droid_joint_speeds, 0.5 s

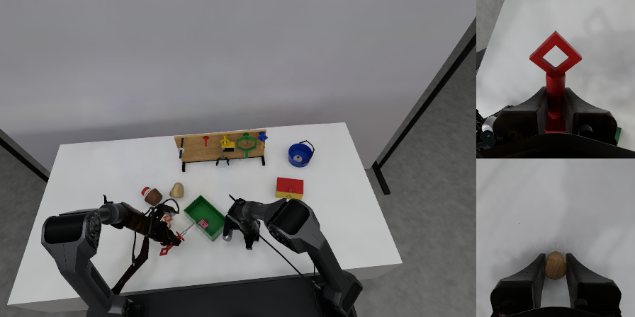R joints 39 128 -68 -8 49 -29, 244 -101 23, -6 -26 -96, -98 21 0, 22. L joints 0 112 -43 -48 47 84, 234 184 76, -15 -55 -82, 64 58 -51, 16. Camera -89 -33 1042, 56 -3 -83, -8 -100 -2

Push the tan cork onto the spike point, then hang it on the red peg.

[-0.01, -0.21, -0.03, 0.02, 0.24, -0.05, 0.91, 0.00, 0.00, 0.00, 0.00, 0.00, 0.00, 1.00]
